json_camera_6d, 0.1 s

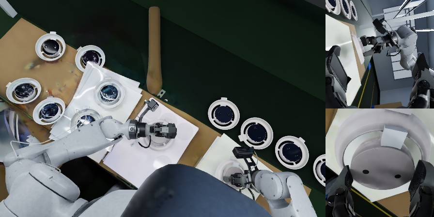R 287 277 925, -28 18 94, 96 1 29, 89. L 49 84 885, 100 1 -10, -9 -16 -98, 96. Camera 1064, 0 -31 -95
{"right": {"position": [0.287, 0.277, 0.925], "rotation": [-0.048, -0.983, 0.179, 0.958, 0.006, 0.288], "gripper": 0.089}, "left": {"position": [0.049, 0.084, 0.885], "rotation": [0.026, -0.987, 0.160, -0.093, -0.162, -0.983], "gripper": 0.096}}

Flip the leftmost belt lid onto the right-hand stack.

{"right": {"position": [0.287, 0.280, 0.937], "rotation": [-0.071, -0.977, 0.200, 0.973, -0.023, 0.231], "gripper": 0.050}, "left": {"position": [0.049, 0.084, 0.885], "rotation": [0.026, -0.987, 0.159, -0.091, -0.161, -0.983], "gripper": 0.097}}
